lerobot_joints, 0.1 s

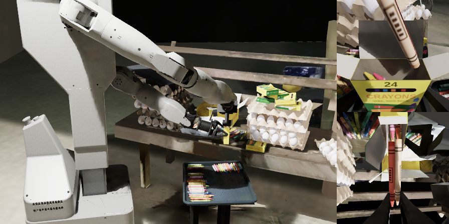R joints -59 -20 94 49 125 0 -30, 722 52 178, 29 76 -58, -94 34 -2, 14. L joints 19 2 -23 -41 10 -17 0, 717 51 57, 93 -28 -26, -29 -96 0, 71. Torso joints -427. Base. Camera 91 -1737 856, 16 93 -34, 99 -17 0
{"right_j1.pos": -59.4, "right_j2.pos": -20.0, "right_j3.pos": 94.0, "right_j4.pos": 49.2, "right_j5.pos": 125.1, "right_j6.pos": -0.2, "right_j7.pos": -30.2, "right_grip.pos": 16, "left_j1.pos": 18.7, "left_j2.pos": 1.7, "left_j3.pos": -23.3, "left_j4.pos": -41.0, "left_j5.pos": 10.0, "left_j6.pos": -16.8, "left_j7.pos": 0.3, "left_grip.pos": 78, "t1.pos": -426.5, "forward.pos": 0.0, "left.pos": 0.0, "turn_left.pos": 0.0}

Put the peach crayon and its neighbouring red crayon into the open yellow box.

{"right_j1.pos": -58.9, "right_j2.pos": -19.4, "right_j3.pos": 94.1, "right_j4.pos": 47.9, "right_j5.pos": 125.1, "right_j6.pos": -1.0, "right_j7.pos": -30.6, "right_grip.pos": 0, "left_j1.pos": 18.7, "left_j2.pos": 1.7, "left_j3.pos": -23.3, "left_j4.pos": -41.0, "left_j5.pos": 10.0, "left_j6.pos": -16.8, "left_j7.pos": 0.3, "left_grip.pos": 73, "t1.pos": -426.5, "forward.pos": -0.1, "left.pos": 0.0, "turn_left.pos": 0.0}
